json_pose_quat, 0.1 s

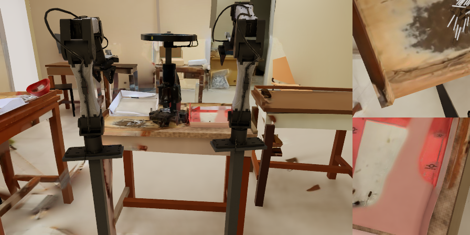R 268 -328 294, 44 0 -90, 0 -100 0, 94. L 274 260 224, 30 -14 -94, -54 -84 -5, 67. Camera -873 83 413, 94 -12 -31, -13 -99 0
{"right": {"position": [0.268, -0.328, 0.294], "rotation": [0.001, 0.974, -0.002, 0.226], "gripper": 0.094}, "left": {"position": [0.274, 0.260, 0.224], "rotation": [0.023, 0.946, -0.280, 0.165], "gripper": 0.067}}

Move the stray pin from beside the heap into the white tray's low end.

{"left": {"position": [0.271, 0.231, 0.205], "rotation": [0.034, 0.904, -0.396, 0.158], "gripper": 0.059}}
